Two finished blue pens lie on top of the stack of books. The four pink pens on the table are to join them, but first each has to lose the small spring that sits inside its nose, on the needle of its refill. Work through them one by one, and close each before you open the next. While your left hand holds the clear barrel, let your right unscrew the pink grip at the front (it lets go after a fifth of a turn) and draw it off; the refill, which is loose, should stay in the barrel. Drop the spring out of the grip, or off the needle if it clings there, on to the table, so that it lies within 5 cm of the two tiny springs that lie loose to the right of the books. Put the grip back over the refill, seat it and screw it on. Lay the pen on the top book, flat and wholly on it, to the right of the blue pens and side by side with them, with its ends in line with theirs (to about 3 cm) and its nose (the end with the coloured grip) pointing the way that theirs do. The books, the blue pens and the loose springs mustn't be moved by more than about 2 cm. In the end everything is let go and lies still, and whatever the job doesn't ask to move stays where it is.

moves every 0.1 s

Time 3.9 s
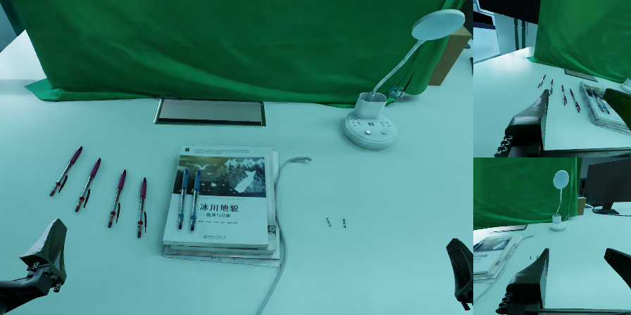C547 R585592293506523597599506492100 L430590296492519598597479512100

L500500500493500499460
L500501500486500499460
L500501500481500498473
L501501499479501498492
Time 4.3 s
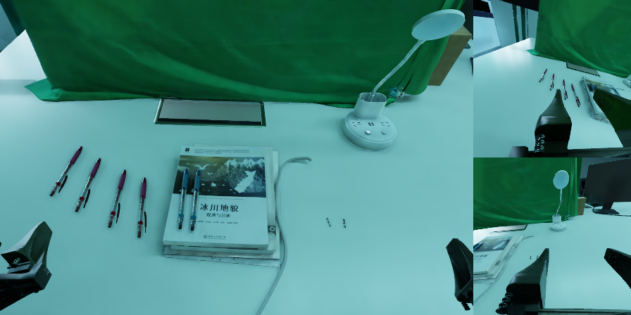C547 R585592293506523597599506492100 L430591295492533594597480515060

L501501499478500498500
L501502499478500498500
L502502499478501498500
L501502499478501497500
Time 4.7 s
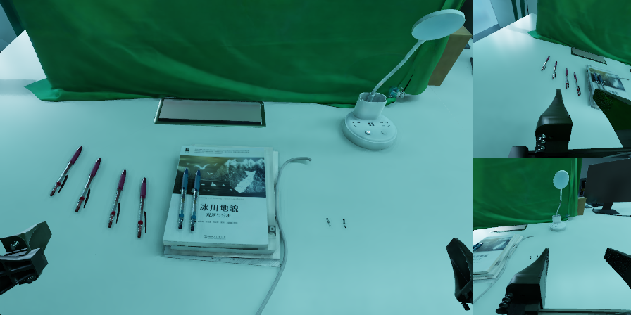C547 R585592293506523597599506492100 L430591295493555583597482519060

L502499501485501498500
L503496503492502498500
L505493508501503498500
L507490513506504498500
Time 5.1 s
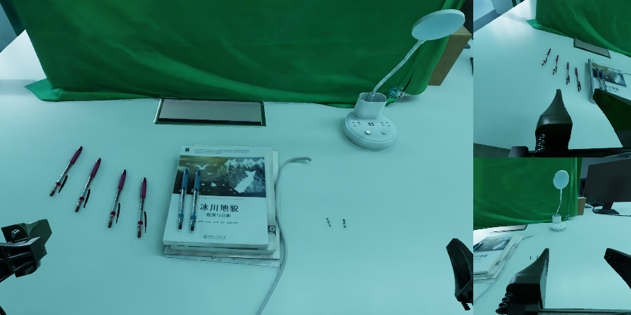C547 R585592293506523597599506492100 L430590296495562578596483520060

L509489517510504498500
L509490521512505499500
L510495523500505498500
L511498525489505498500
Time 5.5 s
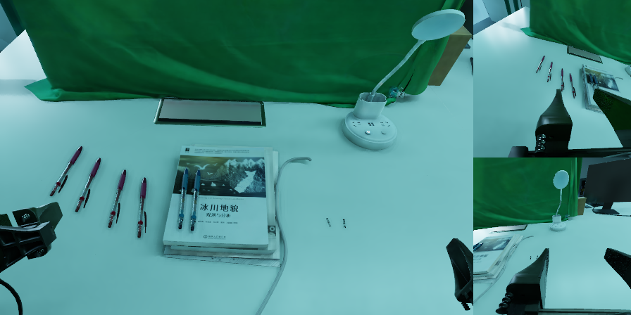C547 R585592293506523597599506492100 L433588302499558581597480515060

L513500528481504499500
L513503529478504499500
L513509530476503500500
L514514530476503501500
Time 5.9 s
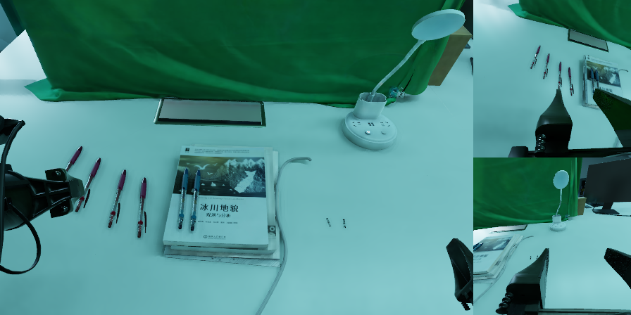C547 R585592293506523597599506492100 L437589311503576565598484515060

L517519530476503501500
L518522529476502502500
L518526527476503503500
L518530525477503504500
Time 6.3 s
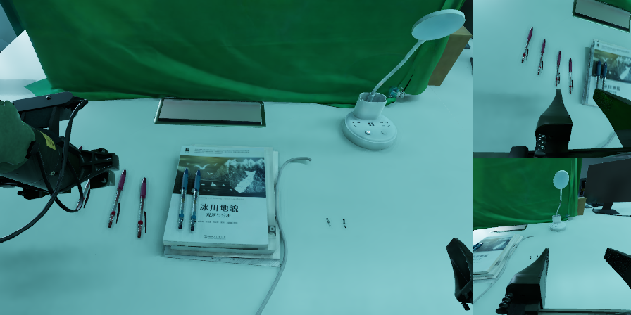C547 R585592293506523597599506492100 L443597321503591541598490515060

L514523517483502503500
L513526515485501503500
L513530515485501503500
L513532515485502503500
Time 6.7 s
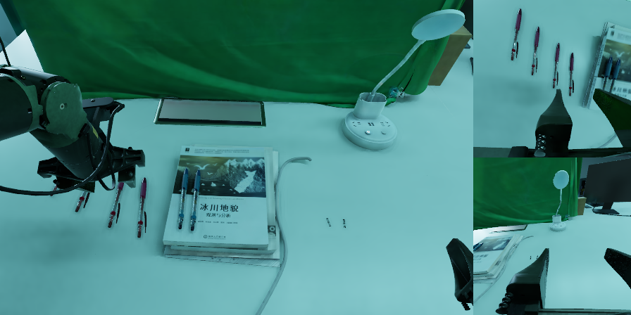C547 R585592293506523597599506492100 L447606327500597524599496515060

L509522509490501503500
L506519505494501502500
L503519503496500501500
L502520504497500501500
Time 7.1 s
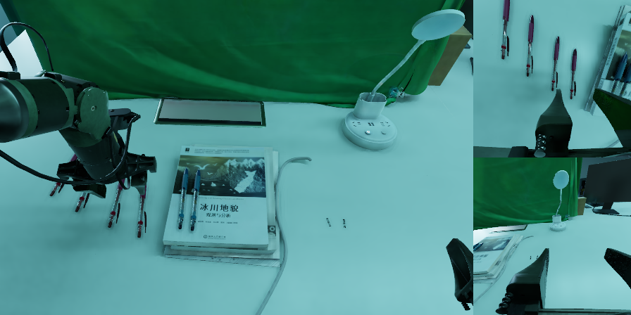C547 R585592293506523597599506492100 L449613329498599515599500514060

L503518505
L502516505499500500500
L502514503
L502513502
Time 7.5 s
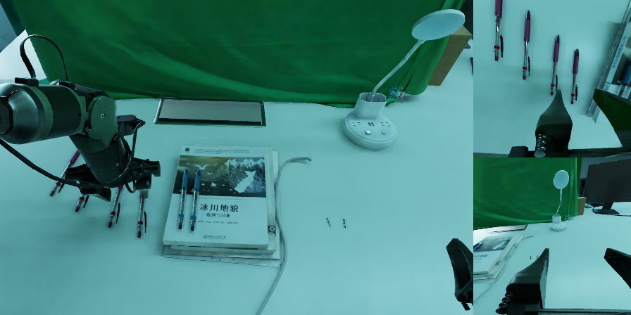C547 R585592293506523597599506492100 L449617330498599514599500514060

L501512502499501501500
L501512502
L501512502
L501508501
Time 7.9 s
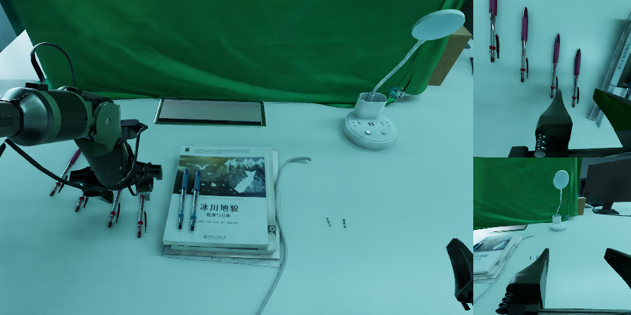C547 R585592293506523597599506492100 L450620331498599514599501513060

L501506500
L501504500
L501504500
L501503500
L501503500
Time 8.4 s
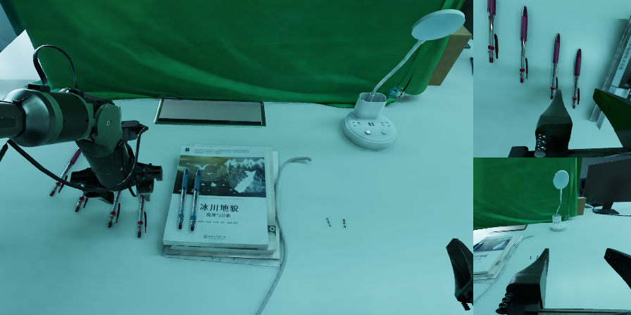C547 R585592293506523597599506492100 L450621331498599514599501513060

L501503500
L501502499
hold
hold
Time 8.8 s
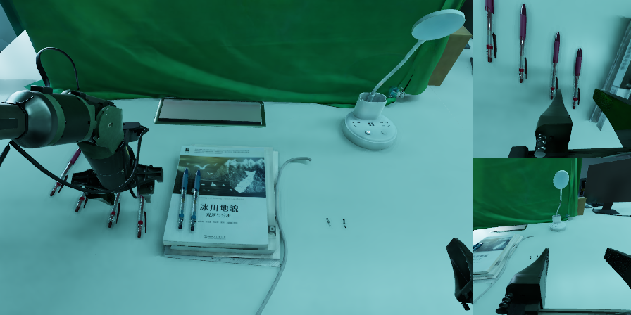C547 R585592293506523597599506492100 L450622331497599514599501513060

hold
hold
L501502502499500500467
L502505503499500500467
L502505503500500500480
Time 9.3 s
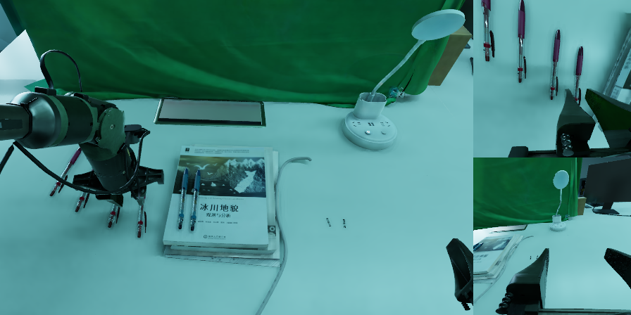C547 R585592293506523597599506492100 L450623330497599512599501513029

L503505505
L504505506
L503505505501501499500
L503505505
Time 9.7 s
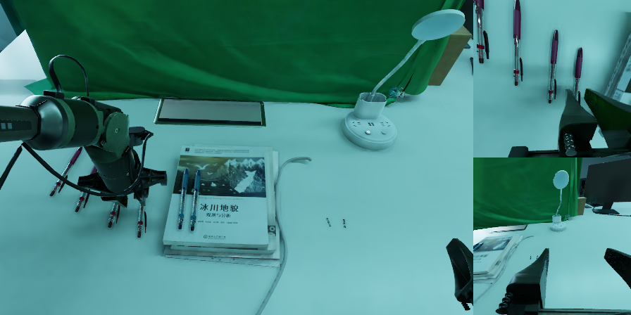C547 R585592293506523597599506492100 L451625331497599513599501513027

L503506505
L503506505
L503506505
L504506505500502500500
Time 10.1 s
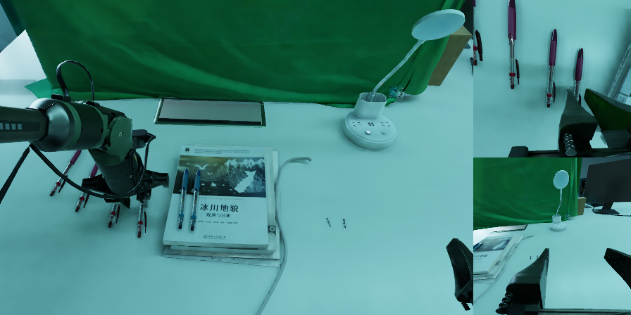C547 R585592293506523597599506492100 L451628332498599512599501512027

L504505506
L503505506
L502505506
L502503506
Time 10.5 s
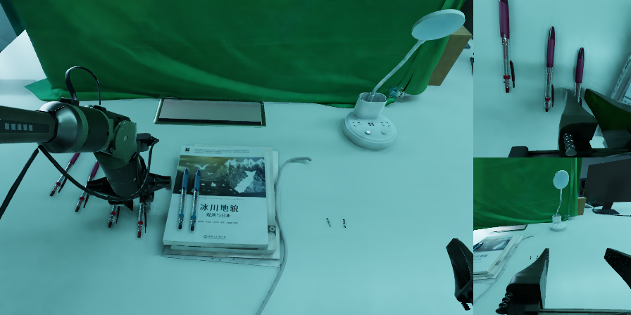C547 R585592293506523597599506492100 L452630333498599512599501512027

L502504505
L501505504
L501506503
L500507502
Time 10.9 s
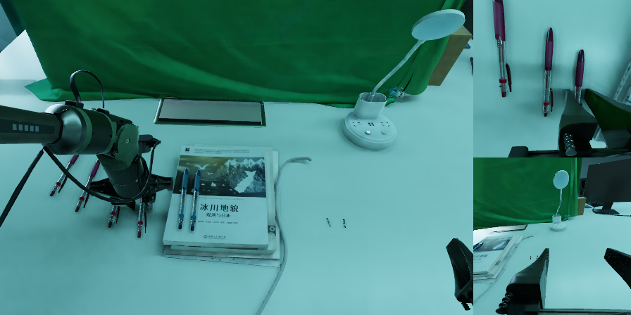C547 R585592293506523597599506492100 L453632334498599513599501511027

L500508501
L500508500
L500500500
hold
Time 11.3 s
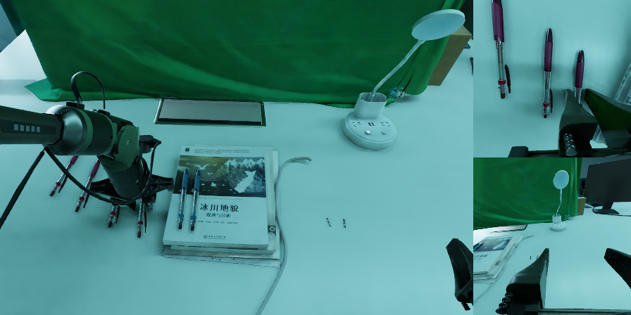C547 R585592293506523597599506492100 L453632334498599513599501511027

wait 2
L500501499500500500494
L500500499500500500494
L500500499499500500476
L499500499499500500479
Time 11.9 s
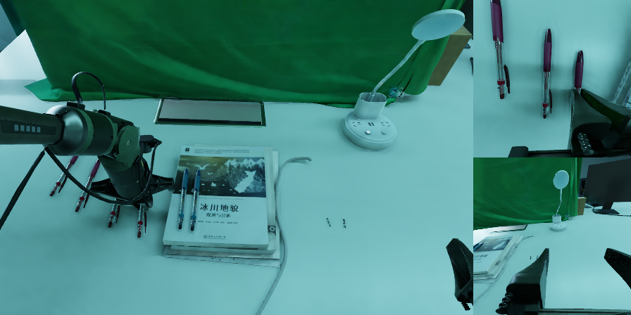C547 R585592293506523597599506492100 L453632334498599514599501511009

L499500499499500500492
L499500499499500500493
L499500499499500500493
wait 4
R500500500494500500460 L500485499501505501493
R500500500489501500460 L500470497502510502493
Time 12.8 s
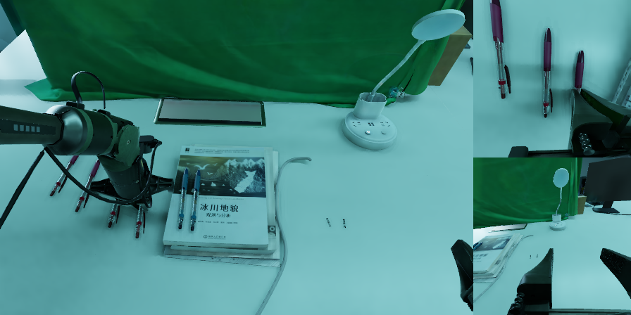C547 R585592293506527596599506492075 L452631333498599513600502508008

R500499500489501500460 L500467498503511502493
R500498500488500500471 L503460500505514501493
R500499500486501500483 L506456500506517501493
R501498500487501500495 L507458500506517501493
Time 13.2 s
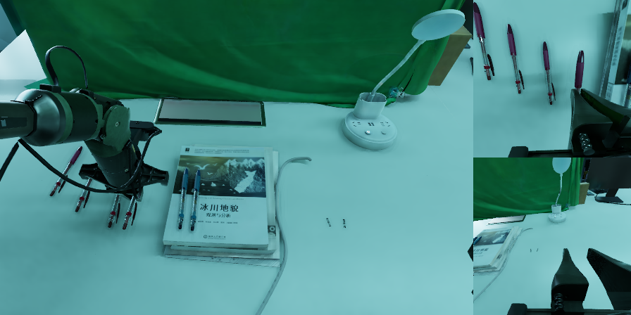C547 R585592293506540591599506490036 L452620332498599516600504492008

R501498500485501500500 L513461501507519500493
R500499500483500500500 L518466502508521499493
R501495501486500499500 L523472503509524499493
R501492502491500498500 L527476505509525498493
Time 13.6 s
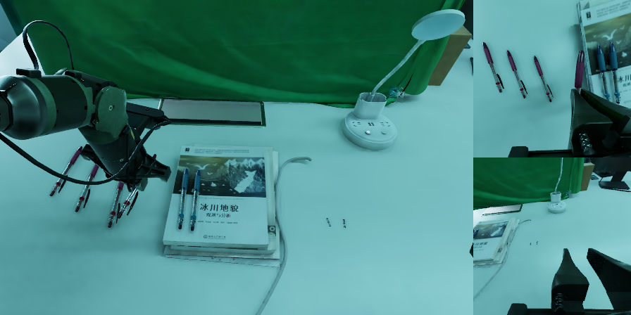C547 R585591293506555583599505490036 L457611332502598521595505470008

R501484507499499496500 L530481507509525497493
R500476512506498494500 L532484509510525496493
R499473515512497493500 L533485510511525495493
R498471516516496492500 L534485511512525495493
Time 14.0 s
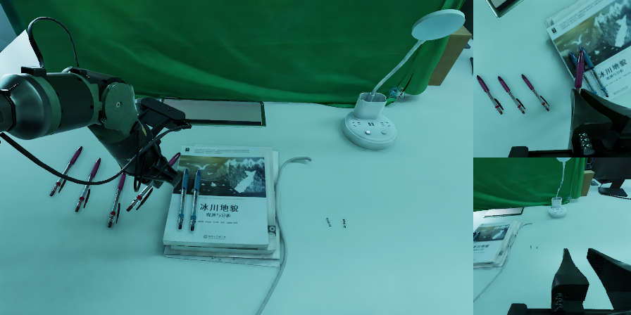C547 R585585296506550586600502492036 L465609333511596524583504445008

R496472517519494493500 L534484512513525495493
R494475516521493493500 L535484512513525495493
R493478514522494493500 L535485512512525495493
R494479513524495494500 L535486511511525495493
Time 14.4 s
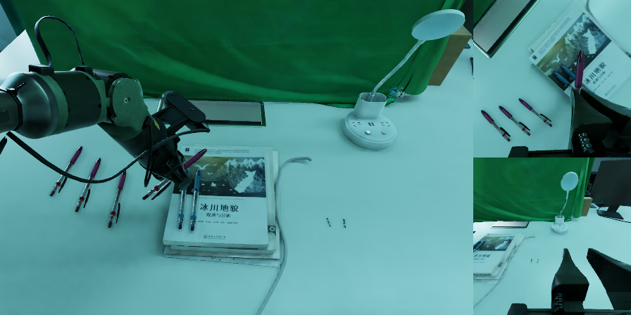C547 R583579301503531595600498498036 L474606335523593528564507424008

R488475518520493493500 L534488510511524495493
R482471524515490492500 L533488510511524495493
R485477520509491493500 L525490508509517496493
R480479521506489494500 L523490508508515497493
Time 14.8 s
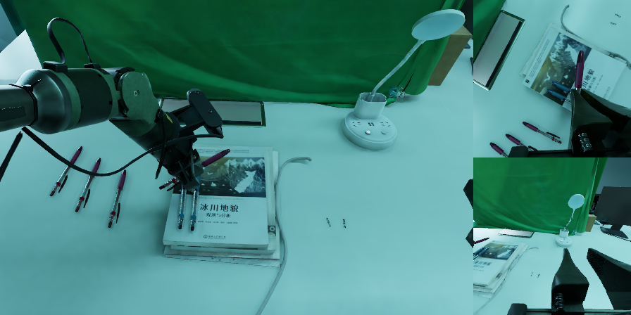C547 R579573307495517598599491506036 L482605336534590527544510411008

R475481524504487494500 L524490508508515496493
R473482525503486495500 L523490508508515496493
R469485525501483496500 L525489508508517496493
R465490525500481497500 L527489508509518496493
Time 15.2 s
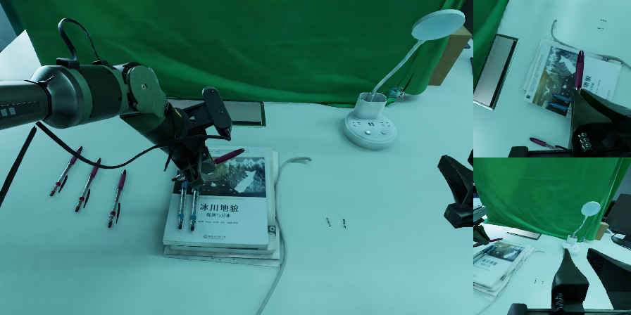C547 R570570316483517597597485520036 L489604338541587526528515405008

R470493520499483498500 L523490506507515497493
R467499517497482499500 L525491504507517497493
R464503517496481498500 L528490504507519497493
R473503514497486499500 L522491502506516497493
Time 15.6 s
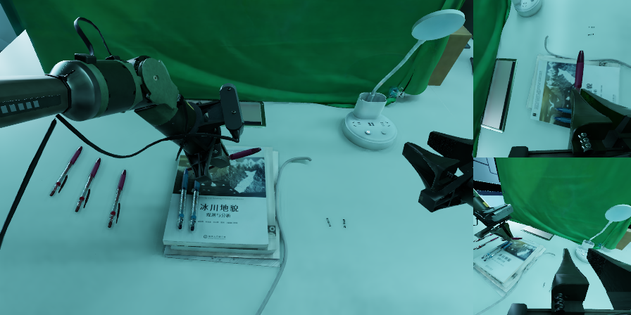C547 R560570322465522591591484539036 L495603340548585523510521403008

R472506512496485500500 L524491502506517497493
R468511511494483500500 L526491502506519497493
R463515510492480500500 L531489503508523496493
R463518507490479500500 L533489502508525496493
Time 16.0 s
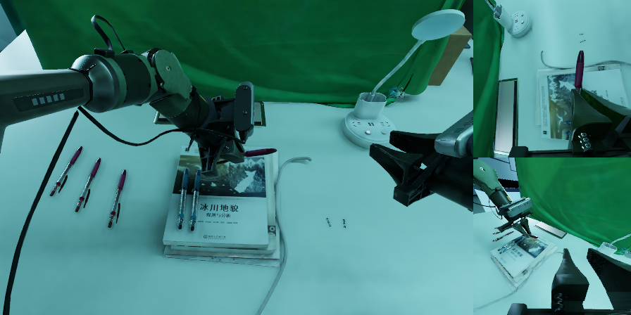C547 R551576326449530581582489556036 L503601342555582517490527404008

R464523505489479501500 L532489502508525496493
R466521502490481501500 L530490501507523497493
R474516501492486501500 L523491500505517497493
R479512503495491500500 L519492499504512497493
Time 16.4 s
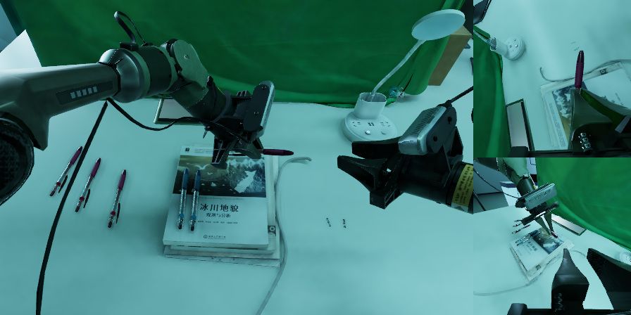C547 R541583327435538566571497571036 L510600343560580509469534411008

R482509506497494501500 L516492498503510498493
R484507508498496501500 L514492498503508498493
R486504508499497501500 L512493498502507498493
R489502507 L511493498502506498493
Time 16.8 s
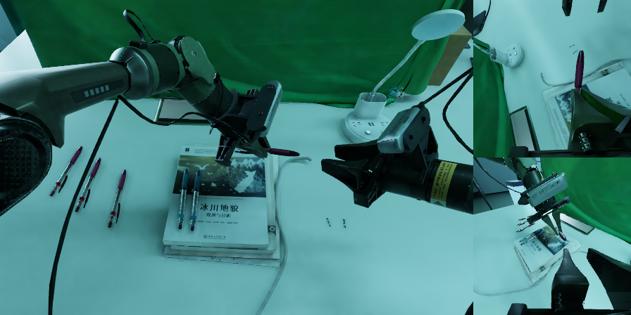C547 R536587329432540562567501574036 L513600344561579506462536415008

R491502507500498500500 L510493498502505498493
R492502507 L510493498502505498493
R493502507 L510493498501504498493
R493503507500499500500 L509493498501504498493
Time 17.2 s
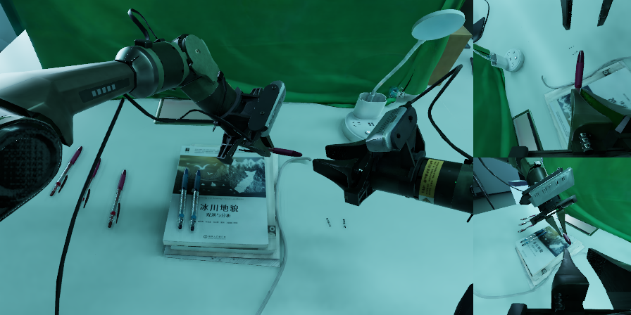C547 R533588330430540560566502575036 L515600344562578504458538418008

R495502507 L508494498501504498493
R497500505 L507494497501503498493
R499499504 L506494497
R500499503 L506494497
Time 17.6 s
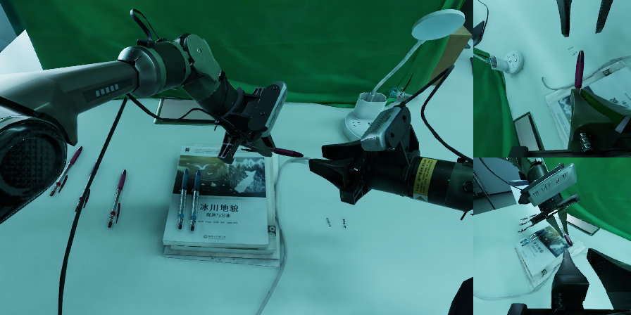C547 R532589331430540559565502576036 L515599344562578503456538419008

R500498503 L506494498
R500498503 L505494498
R500499503 L503496499
L501498499
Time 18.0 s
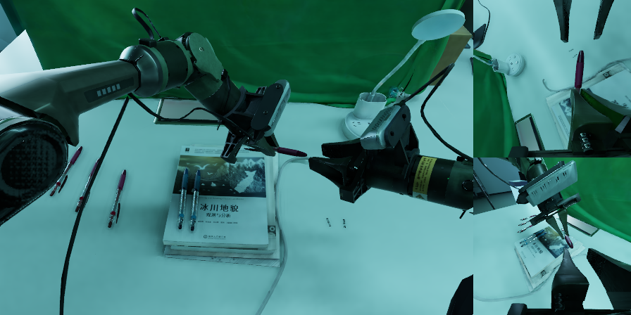C547 R532588331430540560565502576036 L517599344563577503455539419008

hold
hold
hold
R492504505500500500488
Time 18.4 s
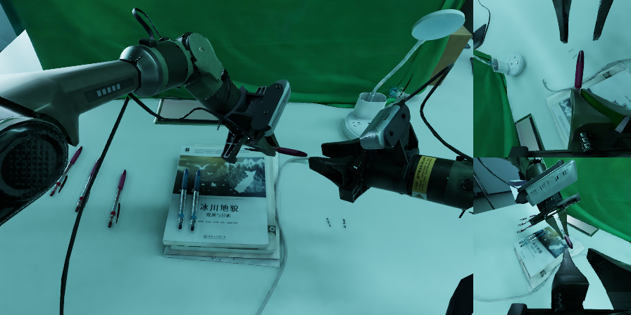C547 R532589332430540560565501576033 L517598344563577503456539419008

R486507509500500500488
R484508512500500500494
R489505509
R491504507
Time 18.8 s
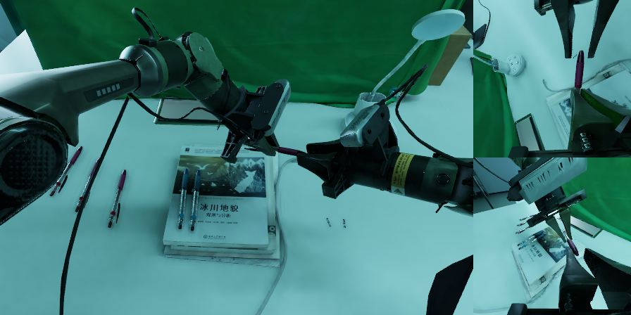C547 R528591335430540559565502576025 L517598344563577503456539419008

R492504506
R492504506
R492504506
R493503505
